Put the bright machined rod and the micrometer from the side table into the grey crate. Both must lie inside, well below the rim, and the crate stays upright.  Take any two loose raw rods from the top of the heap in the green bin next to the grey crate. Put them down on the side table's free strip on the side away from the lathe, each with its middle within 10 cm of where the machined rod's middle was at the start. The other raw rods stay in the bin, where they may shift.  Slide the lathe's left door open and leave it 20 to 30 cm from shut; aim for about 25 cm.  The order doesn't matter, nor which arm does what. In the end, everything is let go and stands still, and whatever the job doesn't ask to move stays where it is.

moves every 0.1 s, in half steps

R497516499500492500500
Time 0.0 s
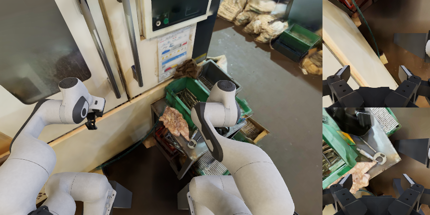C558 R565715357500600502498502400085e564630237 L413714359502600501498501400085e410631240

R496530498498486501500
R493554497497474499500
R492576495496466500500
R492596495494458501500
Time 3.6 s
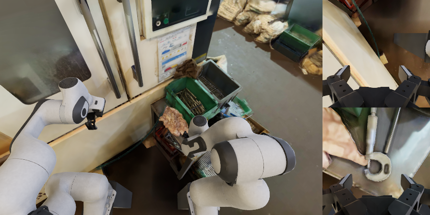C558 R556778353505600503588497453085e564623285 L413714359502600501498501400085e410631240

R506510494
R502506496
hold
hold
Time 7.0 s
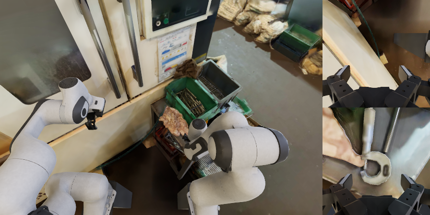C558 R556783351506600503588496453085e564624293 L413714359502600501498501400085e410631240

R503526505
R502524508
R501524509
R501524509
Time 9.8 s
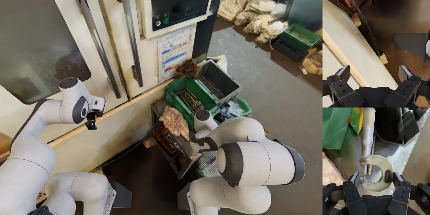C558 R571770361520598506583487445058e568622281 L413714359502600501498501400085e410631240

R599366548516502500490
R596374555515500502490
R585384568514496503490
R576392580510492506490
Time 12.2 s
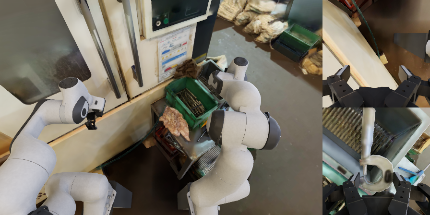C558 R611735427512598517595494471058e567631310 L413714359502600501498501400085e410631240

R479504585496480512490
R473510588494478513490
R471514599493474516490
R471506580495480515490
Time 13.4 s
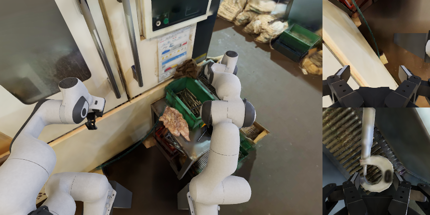C558 R614758457509599507600491498058e572661342 L413714359502600501498501400085e410631240

R456552566497476514490
R457548556499478514490
R456540547499480514490
R458528539501482513490
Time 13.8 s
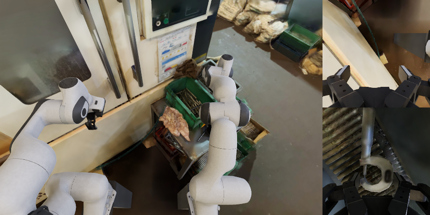C558 R613771462509600505599491506058e574673348 L413714359502600501498501400085e410631240

R457516533501482513490
R458494527501486513490
R458488523503488512490
R458484520503488512490
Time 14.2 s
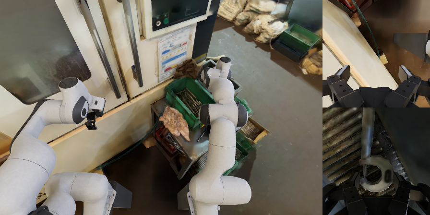C558 R613777463509600504599491509058e575679350 L413714359502600501498501400085e410631240

R459484517503488512490
R459480517503490512490
R460482519503490512490
R460482519503490512490
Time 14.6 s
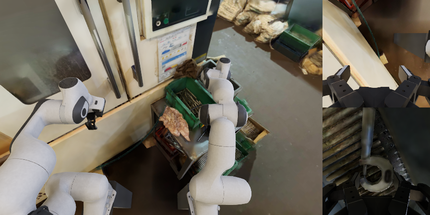C558 R613779463509600503599491510058e575680350 L413714359502600501498501400085e410631240

R460486519503490512490
R461488516503490512490
R460492515503490512490
R460490515503490512490
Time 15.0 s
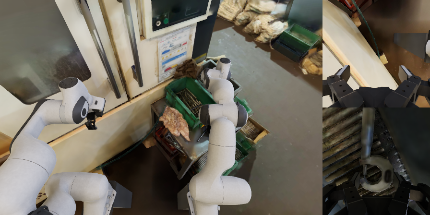C558 R613779464508600504599491511058e575681350 L413714359502600501498501400085e410631240

R460490515502490511490
R460490515502490511490
R460490515502490511490
R460490515502492511490
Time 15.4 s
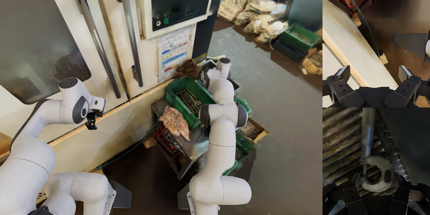C558 R613779464508600504599492512058e575681350 L413714359502600501498501400085e410631240

R459490513502492511490
R461490512502494511490
R470488509502496511490
R482488506501498506490
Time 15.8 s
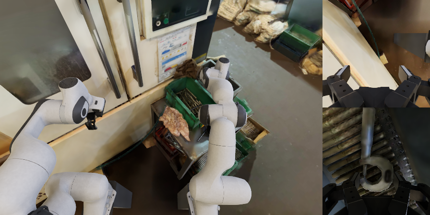C558 R608780465504600504599495515058e575681351 L413714359502600501498501400085e410631240

R497488502
R503488501
R504490500
R505492497
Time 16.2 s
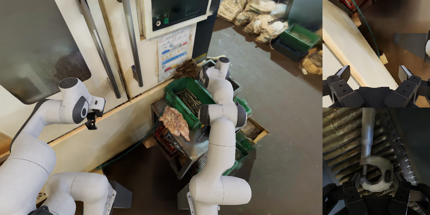C558 R607779466503600505599496516058e575681351 L413714359502600501498501400085e410631240

R505492497
R504494495
R502494496
R500496496
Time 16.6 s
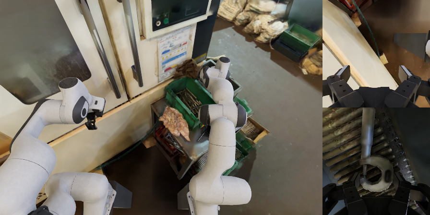C558 R608779466503600505599496515058e575681351 L413714359502600501498501400085e410631240

R500496496
R498496497
R498498497
R498500497
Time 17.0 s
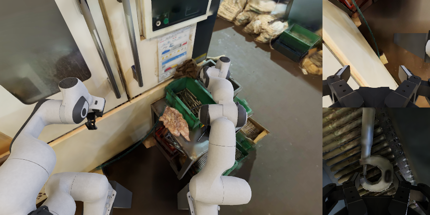C558 R608778466503600505599496515058e575681351 L413714359502600501498501400085e410631240

R498500497
R498502497
R498502497
R498502497
R498502497500500500515
R499500498500500500515
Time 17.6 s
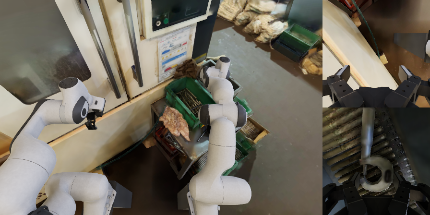C558 R608778465503600505599496515061e575681351 L413714359502600501498501400085e410631240

R500498500500500500515
R502498499500500500510
hold
R501508497
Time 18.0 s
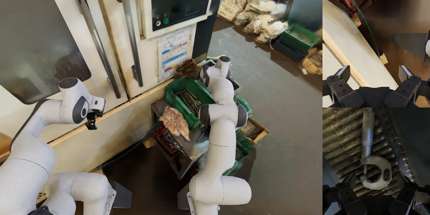C558 R608777465503600505599496515073e575680350 L413714359502600501498501400085e410631240

R501508497
R500508500
R501504502
R499502503
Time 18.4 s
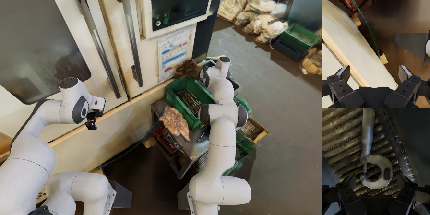C558 R608778465503600505599496515073e575679350 L413714359502600501498501400085e410631240

R500502504
R502476492501502502500
R506448478499506503500
R507410456499512505500
R508378435498516508500
R505360411497520511500
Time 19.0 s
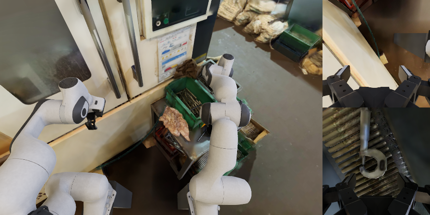C558 R610767462502600505599498512073e575671347 L413714359502600501498501400085e410631240

R499354393498524513500
R494362378497526514460
R488372367498528515460
R482390357498528513460
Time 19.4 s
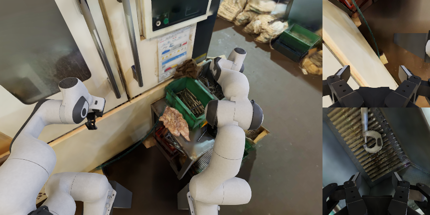C558 R612746448497600504600503502047e574652335 L413714359502600501498501400085e410631240

R476404351498528513470
R472432356499524510486
R469454367501522509494
R469470379501520506500
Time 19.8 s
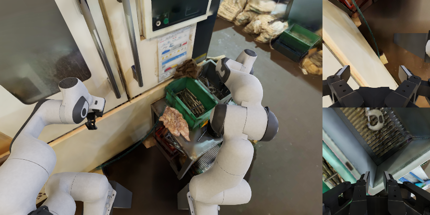C558 R610735431491600504599509494025e573638320 L413714359502600501498501400085e410631240

R478484413502516503500
R480494419503516501500
R481502418504516500500
R482506411503518498500
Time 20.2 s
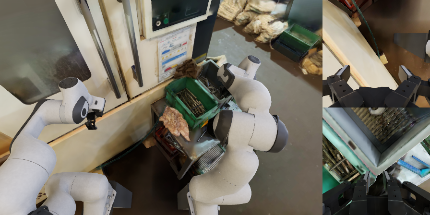C558 R607734416487599504598513487025e572630308 L413714359502600501498501400085e410631240

R484502423503514498500
R482506420503514498500
R482510420503516498500
R483518412502518496500
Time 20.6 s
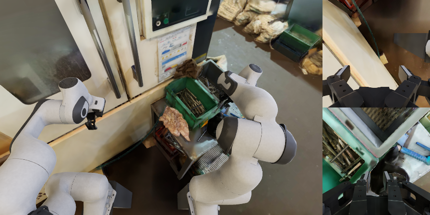C558 R604737405485599505597516481025e572627299 L413714359502600501498501400085e410631240

R486516427502514496500
R485520425504514495500
R484526426503514493500
R482532420503516493500
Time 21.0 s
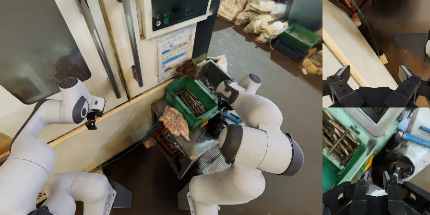C558 R602741395484598506595517476025e572624292 L413714359502600501498501400085e410631240

R486524434503514493500
R486528434503514493500
R483532433502516492500
R481540430500518493500
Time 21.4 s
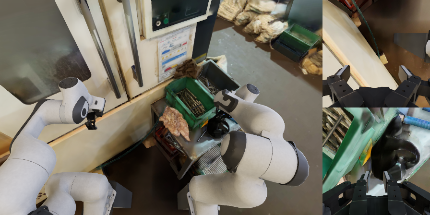C558 R598748384483598507593518469025e572623285 L413714359502600501498501400085e410631240

R486532441500514493500
R482534443501514490500
R477536446501516490500
R472544442501516490500
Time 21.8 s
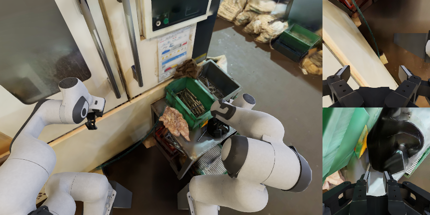C558 R595756374484598507591518462025e571623282 L413714359502600501498501400085e410631240

R475534454501512490500
R468536458500514488500
R463540462502518487500
R456546461501520486500
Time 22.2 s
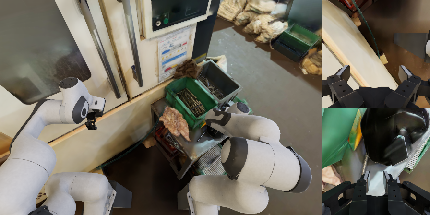C558 R590764367486599507588515455025e570622281 L413714359502600501498501400085e410631240

R447552462498522485500
R441556468498522485500
R448550480498520485500
R449546493499520482500
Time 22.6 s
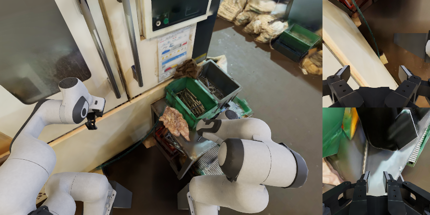C558 R581771360491599506583511445025e569623282 L413714359502600501498501400085e410631240

R454542504499518482500
R458536511500518484500
R463532513502514487500
R479524515501510490500
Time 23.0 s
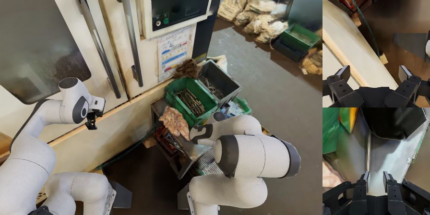C558 R575776359498600505578505437025e567623287 L413714359502600501498501400085e410631240

R482518517504508491500
R483514519504508491500
R483512522504508491500
R482512520505508492500
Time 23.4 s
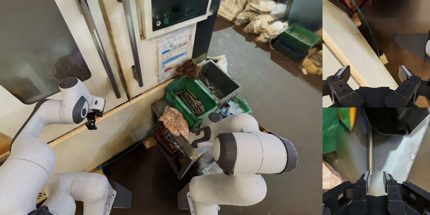C558 R572777359501600505575502434025e566624289 L413714359502600501498501400085e410631240

R483512522505506492500
R481512523505506492500
R483512522505506492500
R488512523504504495500
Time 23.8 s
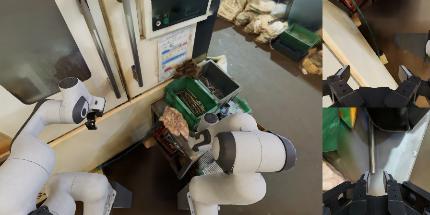C558 R570778359505600505573500432025e566624290 L413714359502600501498501400085e410631240

R493510523
R495508524
R497506525
R497506525
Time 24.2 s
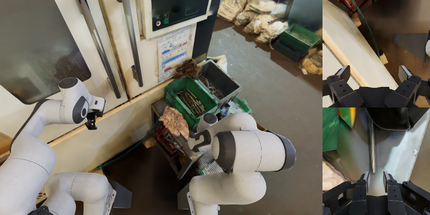C558 R569778359505600505573500431025e566624290 L413714359502600501498501400085e410631240

R497506525
R497506523
R498506515
R498506508
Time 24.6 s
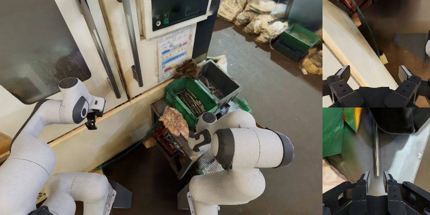C558 R569779362506600507573501431025e566624293 L413714359502600501498501400085e410631240

hold
hold
R501496497
R501494497
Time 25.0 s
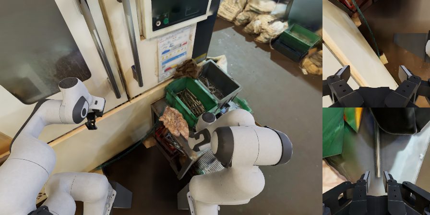C558 R569780362506600507573500431025e566625294 L413714359502600501498501400085e410631240

R501494497
R501494497
R501494497
R501494497
R501494497
R501494497
R501494497
R501494497
R501496497
R501498495
R500500493
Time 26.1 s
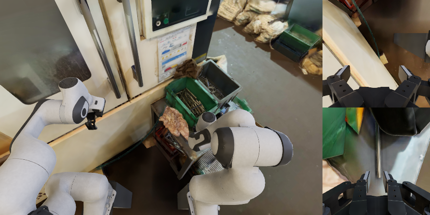C558 R569779363506600507573501431025e566625294 L413714359502600501498501400085e410631240

R500500493
R501500495
hold
hold
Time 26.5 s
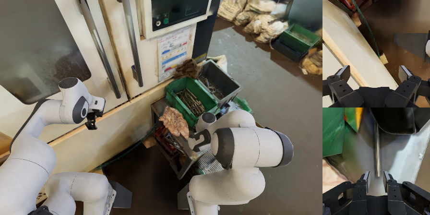C558 R569779362506600507573501431025e566625293 L413714359502600501498501400085e410631240

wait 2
R503504501
R505506501500498500500
R509516499500496500500
R511526498500494500500
R509526499
R504532502
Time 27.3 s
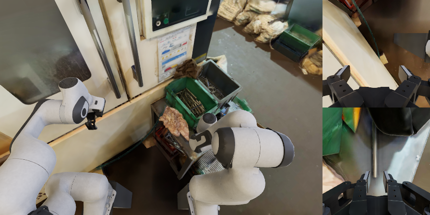C558 R570780361507600507575500433025e567625294 L413714359502600501498501400085e410631240

R499536505
R498540508
R496540509
R497538511
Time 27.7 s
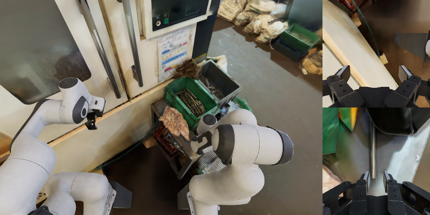C558 R571781360507600507575500434025e568625296 L413714359502600501498501400085e410631240

R494534510
R493530511
R492526514
R493524516
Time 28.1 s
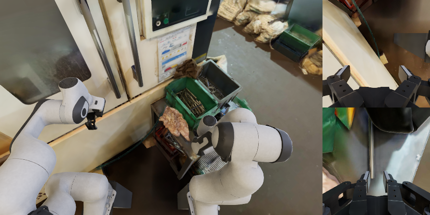C558 R571783359506600507575500433025e568626298 L413714359502600501498501400085e410631240

R493524516
R494524517
R495524515
R498522508
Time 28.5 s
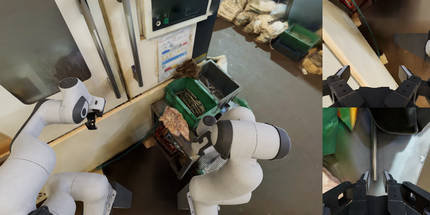C558 R570784361506600508575501433025e568627300 L413714359502600501498501400085e410631240

R499518505
R499516503
R499512503
R498510501
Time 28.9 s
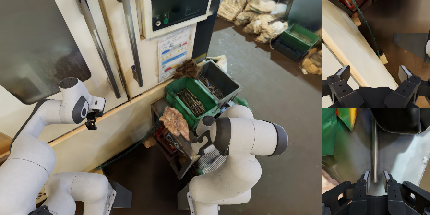C558 R570786361506600507574501433025e568628303 L413714359502600501498501400085e410631240

R498506501
hold
R500498500500500500475
R500496500500500500475
